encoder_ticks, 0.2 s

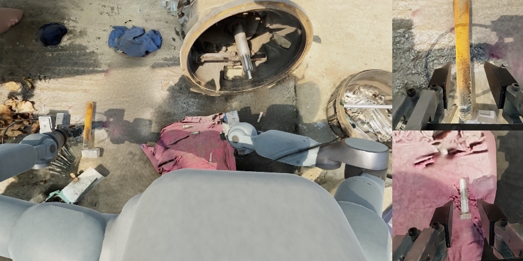R joints -24 57 -65 88 97 -22 46, 356 -90 29, 24 8 -97, 32 -95 0, 29. L joints -15 -9 114 -88 -101 -5 -5, 333 537 121, 46 3 -89, 7 -100 0, 37. Camera 95 33 1187, 22 1 -97, 5 -100 0
1776,2693,1311,3044,3149,1792,2568,29,1873,1947,3340,1045,902,1996,1989,37

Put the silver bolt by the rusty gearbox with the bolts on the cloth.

1785,2679,1317,3078,3158,1783,2583,38,1873,1947,3340,1045,902,1996,1989,38
